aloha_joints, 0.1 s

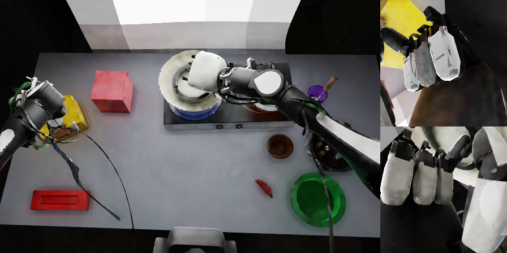R joints -13 -80 83 -116 22 24, 535 -32 158, -20 20 -96, -50 -86 -8, 8, tips 44 88 63, 46 54 69, 26 75 5, 39 74 -10, 51 73 -28. L joints 21 -58 86 43 68 -8, 439 420 104, -15 -21 -97, 51 82 -26, 0, tips 21 -84 72, 19 -57 73, 18 -73 13, 35 -73 3, 51 -72 -7. Camera 150 -8 870, 36 4 -93, 2 -100 -4
[0.370, -1.011, 1.503, 0.755, 1.190, -0.131, 0.00, 0.021, -0.084, 0.072, 0.019, -0.057, 0.073, 0.018, -0.073, 0.013, 0.035, -0.073, 0.003, 0.051, -0.072, -0.007, -0.229, -1.390, 1.455, -2.024, 0.379, 0.414, 0.08, 0.044, 0.088, 0.063, 0.046, 0.054, 0.069, 0.026, 0.075, 0.005, 0.039, 0.074, -0.010, 0.051, 0.073, -0.028]

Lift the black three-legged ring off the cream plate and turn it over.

[0.370, -1.011, 1.503, 0.755, 1.190, -0.131, 0.00, 0.021, -0.084, 0.072, 0.019, -0.057, 0.073, 0.018, -0.073, 0.013, 0.035, -0.073, 0.003, 0.051, -0.072, -0.007, -0.146, -1.367, 1.425, -2.190, 0.416, 0.575, 0.00, 0.044, 0.089, 0.063, 0.046, 0.054, 0.069, 0.026, 0.075, 0.005, 0.039, 0.074, -0.010, 0.051, 0.073, -0.028]
